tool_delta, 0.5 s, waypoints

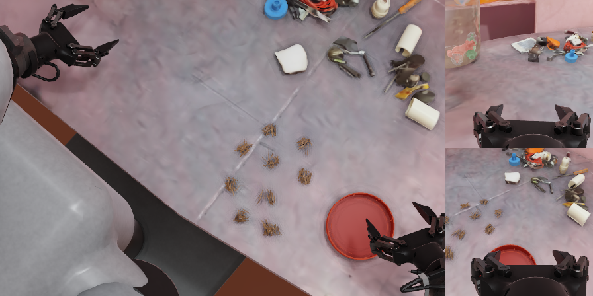R 297 1134 100, -22 77 60, 94 1 34, 89. L -227 1142 454, 61 57 55, 66 1 -75, 89. Camera 1250, 0 98 19, 100 0 0

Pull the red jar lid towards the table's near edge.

R468516509502489496500
